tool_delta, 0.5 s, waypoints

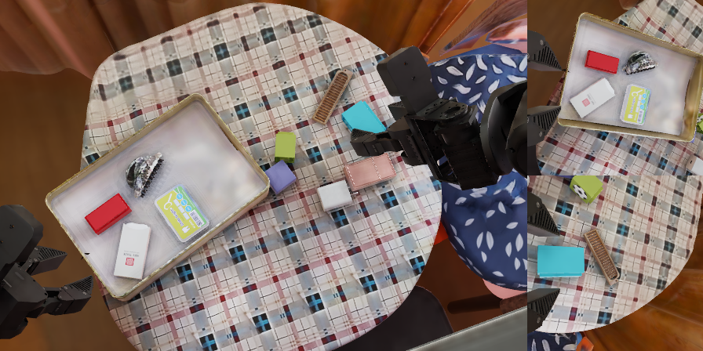R 174 901 316, -27 88 38, 82 0 57, 64. L -260 834 81, 22 94 26, 76 0 -65, 44. Camera 970, 0 97 25, 100 0 0

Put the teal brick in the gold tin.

R500499545500500500501 L500500500500500500501
